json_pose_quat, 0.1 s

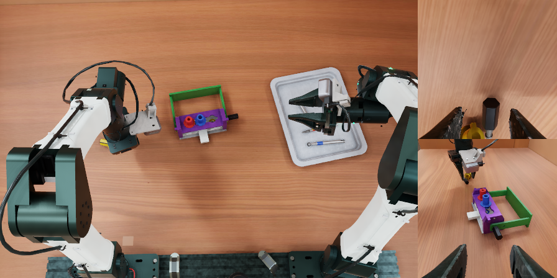R 340 -167 149, 13 97 -22, 99 -13 1, 32. L 312 239 35, 3 0 -100, -94 -33 -3, 34. Camera 17 19 892, 33 1 -95, -2 -100 -2
{"right": {"position": [0.340, -0.167, 0.149], "rotation": [0.409, -0.585, -0.517, -0.473], "gripper": 0.032}, "left": {"position": [0.312, 0.239, 0.035], "rotation": [0.008, -0.816, 0.578, -0.011], "gripper": 0.034}}

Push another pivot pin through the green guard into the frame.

{"left": {"position": [0.307, 0.242, 0.023], "rotation": [0.002, -0.808, 0.589, -0.004], "gripper": 0.035}}
